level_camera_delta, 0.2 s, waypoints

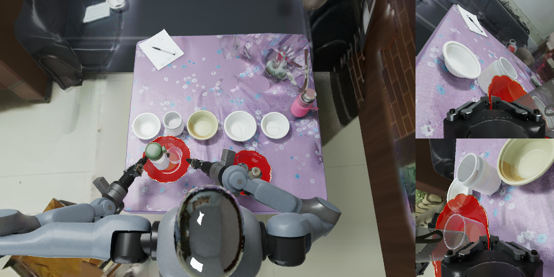R -83 1219 301, -62 68 39, 73 68 -2, 5. L -258 1222 317, 43 42 80, 73 -68 -3, 6. Camera 1330, 0 95 31, 100 0 0

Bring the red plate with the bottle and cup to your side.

R496542483498499499496 L496542481498500500494
